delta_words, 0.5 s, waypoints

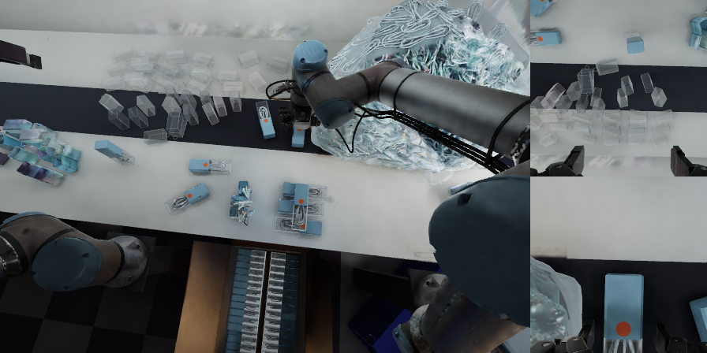R 79 713 410, 0 100 0, -99 0 10, 62. L -505 334 356, 6 88 48, -99 0 11, 87. Camera 754, -5 95 31, 100 6 0

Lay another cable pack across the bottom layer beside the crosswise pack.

R down 25 near 1 tipaway 0 close 3 L open 1
